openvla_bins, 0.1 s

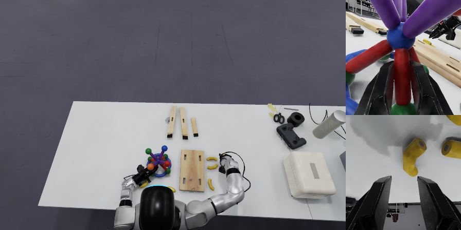R 305 249 1195, 22 8 97, -91 -34 24, 29. L -95 287 1159, 82 -49 31, 55 47 -69, 17. Camera 1184, 0 -54 -84

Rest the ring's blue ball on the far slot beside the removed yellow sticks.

119 121 114 125 122 127 167 128 128 128 128 128 128 0
